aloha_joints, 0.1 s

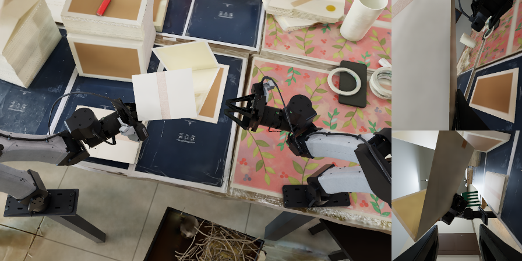R joints 34 71 15 57 -41 91, 205 -147 200, 27 96 2, 0 2 -100, 50. L joints -57 80 24 58 2 58, 212 74 211, 51 -86 2, -45 -29 -84, 2. Camera -256 -29 1026, 43 -2 -90, -3 -100 1
[-0.998, 1.402, 0.412, 1.015, 0.037, 1.007, 0.02, 0.591, 1.234, 0.253, 1.002, -0.710, 1.587, 0.51]

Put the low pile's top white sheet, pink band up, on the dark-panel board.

[-0.948, 1.475, 0.395, 1.071, 0.110, 1.522, 0.00, 0.592, 1.238, 0.234, 1.001, -0.695, 1.577, 0.52]
